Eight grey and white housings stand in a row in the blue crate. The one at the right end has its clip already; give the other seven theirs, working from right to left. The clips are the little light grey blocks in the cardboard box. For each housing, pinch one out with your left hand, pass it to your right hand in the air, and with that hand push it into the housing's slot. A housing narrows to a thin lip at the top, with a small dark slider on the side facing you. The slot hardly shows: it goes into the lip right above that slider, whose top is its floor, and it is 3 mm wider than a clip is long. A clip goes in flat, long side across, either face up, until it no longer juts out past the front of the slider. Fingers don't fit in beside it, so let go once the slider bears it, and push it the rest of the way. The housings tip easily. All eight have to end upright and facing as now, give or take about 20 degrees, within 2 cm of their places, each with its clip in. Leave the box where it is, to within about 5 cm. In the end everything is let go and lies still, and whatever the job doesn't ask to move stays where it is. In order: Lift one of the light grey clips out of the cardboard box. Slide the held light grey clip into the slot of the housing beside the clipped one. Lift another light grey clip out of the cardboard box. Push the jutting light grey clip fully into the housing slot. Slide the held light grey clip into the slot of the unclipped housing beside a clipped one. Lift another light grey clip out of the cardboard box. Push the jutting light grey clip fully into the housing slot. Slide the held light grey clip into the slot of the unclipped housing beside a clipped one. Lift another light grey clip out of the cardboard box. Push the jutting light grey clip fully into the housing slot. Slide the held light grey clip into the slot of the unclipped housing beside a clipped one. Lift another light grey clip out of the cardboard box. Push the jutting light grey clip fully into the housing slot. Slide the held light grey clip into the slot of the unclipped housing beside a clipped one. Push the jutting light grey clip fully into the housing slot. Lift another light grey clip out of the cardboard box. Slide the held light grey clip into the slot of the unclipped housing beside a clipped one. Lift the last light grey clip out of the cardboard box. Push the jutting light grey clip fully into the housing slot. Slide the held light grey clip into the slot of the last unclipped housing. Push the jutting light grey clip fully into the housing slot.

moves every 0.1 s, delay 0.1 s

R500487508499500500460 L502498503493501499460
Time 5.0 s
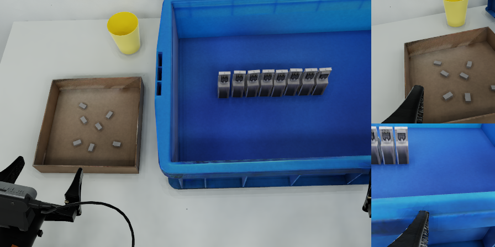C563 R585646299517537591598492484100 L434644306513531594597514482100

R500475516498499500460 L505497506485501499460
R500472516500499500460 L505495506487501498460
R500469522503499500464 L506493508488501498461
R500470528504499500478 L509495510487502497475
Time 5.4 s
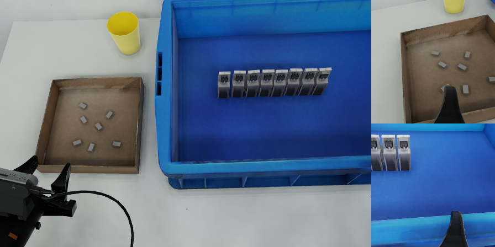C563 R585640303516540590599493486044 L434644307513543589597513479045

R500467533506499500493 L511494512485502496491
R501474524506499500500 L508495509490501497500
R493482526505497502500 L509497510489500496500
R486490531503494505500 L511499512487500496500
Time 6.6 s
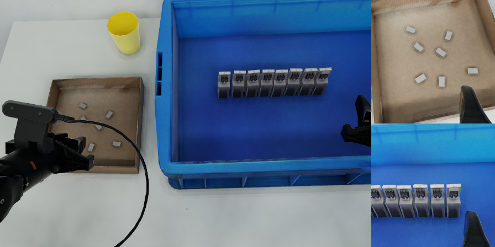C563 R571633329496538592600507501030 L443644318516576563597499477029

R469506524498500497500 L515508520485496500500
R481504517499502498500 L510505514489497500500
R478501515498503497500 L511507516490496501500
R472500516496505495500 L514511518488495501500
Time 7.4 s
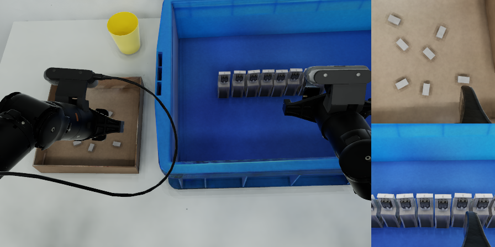C563 R552636340501546589600502498030 L451650329509590542599497485029

R501500502 L510507515495495502500
R501499502 L509505513495495502500
R501499502 L508504511496496501500
R501499502 L507503509497497501500
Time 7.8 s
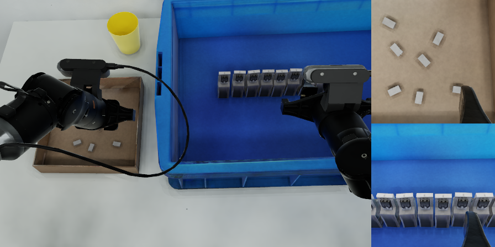C563 R551636340502547588600501497030 L455653334504593537600499491029

L506503508497497501500
L506503507497497501500
L505502507498497501500
L505502506498498501500
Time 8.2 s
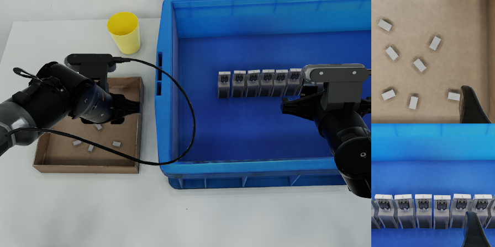C563 R551636340503547588600500497030 L457654336502594534600500495029

L504501504
L502501502
hold
hold
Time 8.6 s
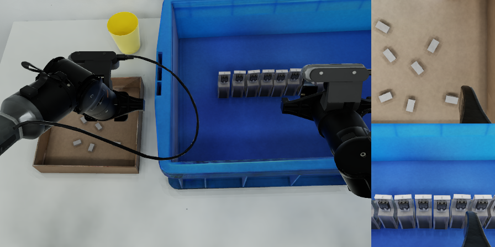C563 R551636341503547588600500497030 L457654337501594533600500496029

hold
L493502497497496500500
L486504493494493500500
L476508487490489499500
L468510484488486497500
L465512481486485496500
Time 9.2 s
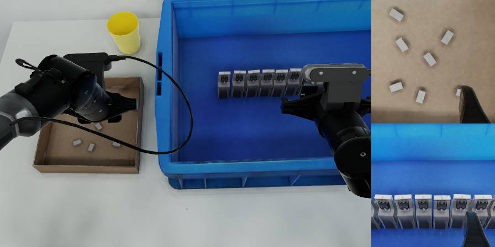C563 R551636341503547588600500497030 L454655336498596529600501501029

L465514479486485497500
L465516479486485497500
L468517482486486497500
L478514486489490497500
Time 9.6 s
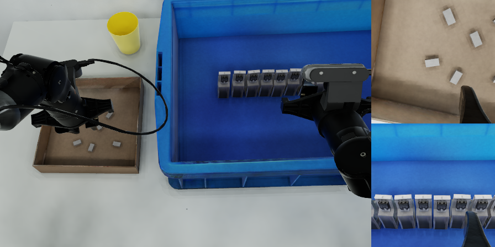C563 R551636341503547588600500497030 L440659331497599513598500521029

L485515492491492497500
L488516497492493497500
L489516500493493498500
L491513501494494498500
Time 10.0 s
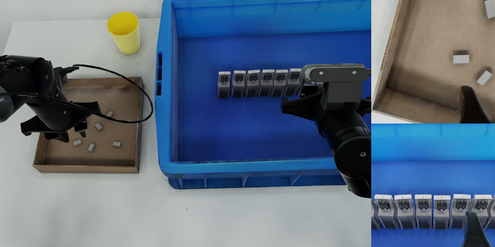C563 R551636341503547588600500497030 L434664329498600503595501531029

L494508502496496498500
L497507501498497498500
L500507500
L501509500
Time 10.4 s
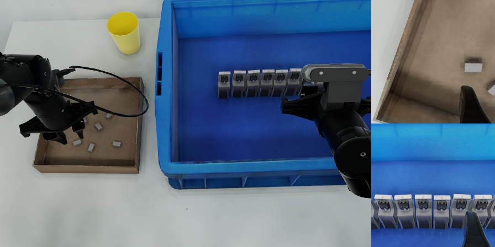C563 R551636341503547588600500497030 L432667330498600499594502534029

L501510499
L501511499
L501508499
L501505499
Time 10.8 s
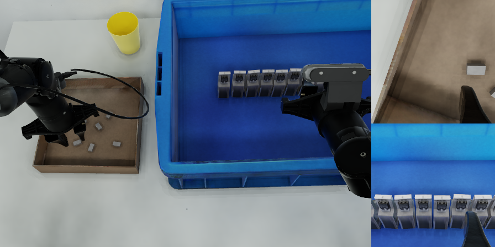C563 R551636341503547588600500497030 L432669330498600498594502535029

L501504500
L501503500
L501503499
L501503499
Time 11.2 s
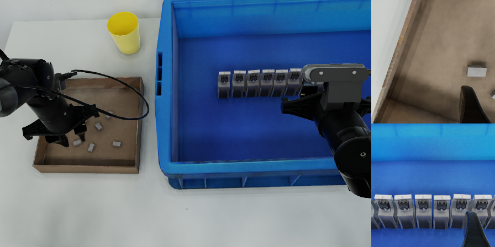C563 R551636341503547588600500497030 L432670330498600498594502535029

L500502499
hold
hold
hold
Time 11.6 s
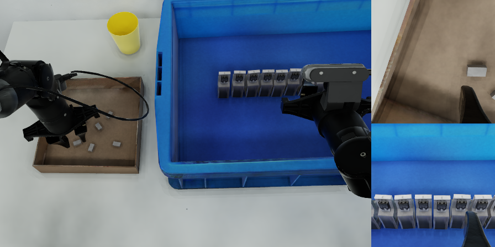C563 R551636341503547588600500497030 L432670329499600498594501535029

hold
L498505504
L496509507
L495510509
L496507509
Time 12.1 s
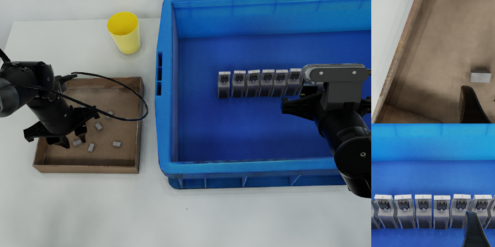C563 R551636341503547588600500497030 L432673330499600497594502535029

L498506508
L499505507
L499506506
L499506505
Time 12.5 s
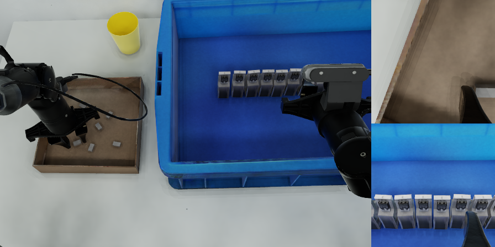C563 R551636341503547588600500497030 L431675331499600497594502535029

L500506503
L500505502
L500503501
hold
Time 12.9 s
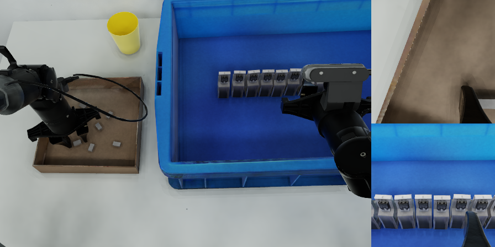C563 R551636341503547588600500497030 L431677332499600498594501535029

hold
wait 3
L500500500500500500493
L500500500500500500493
hold
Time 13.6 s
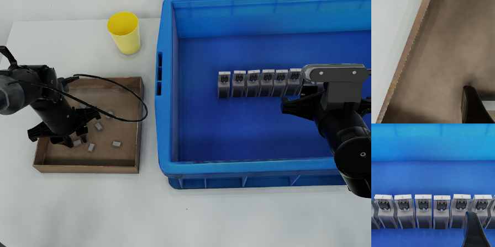C563 R551636341503547588600500497030 L431678332499600498594501535024

hold
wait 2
L500500500500500500490
L500500500500500500490
L500500500500500500495
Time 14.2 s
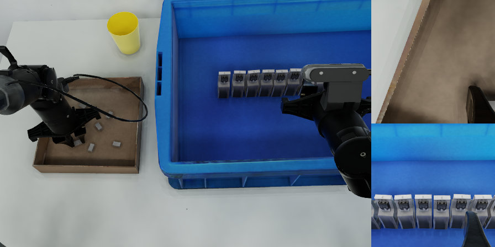C563 R551636341503547588600500497030 L431678332499600498594501535016

hold
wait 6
R493501497 L501490500
R487501495 L503480500
R481501492501500499500 L512469502502501498500
